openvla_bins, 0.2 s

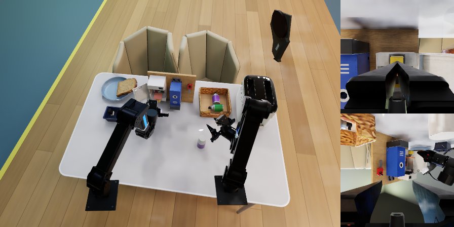R 220 50 1058, -61 -45 65, -76 57 -32, 54. L -85 -43 1234, 14 -60 78, -99 -11 10, 0. Camera 1101, -3 -53 -84

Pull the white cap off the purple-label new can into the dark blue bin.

136 148 129 127 122 122 184 128 128 128 128 128 128 0
